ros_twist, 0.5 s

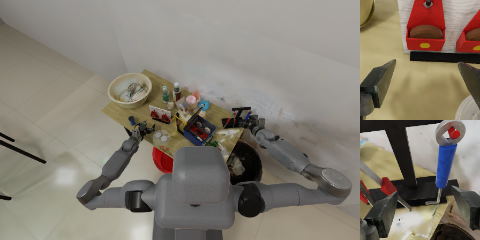R 555 -390 180, 75 7 -66, 9 -100 0, 69. L 586 304 78, 86 -29 -42, -32 -95 0, 76. Camera -101 48 1292, 51 2 -86, 2 -100 -1

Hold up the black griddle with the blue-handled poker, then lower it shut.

right_twist: {linear: {x: 0.020, y: -0.034, z: -0.011}, angular: {x: 0.00, y: 0.02, z: 0.01}}
right_gripper: {position: 0.070}
left_twist: {linear: {x: 0.000, y: 0.000, z: 0.000}, angular: {x: 0.00, y: 0.00, z: 0.00}}
left_gripper: {position: 0.076}
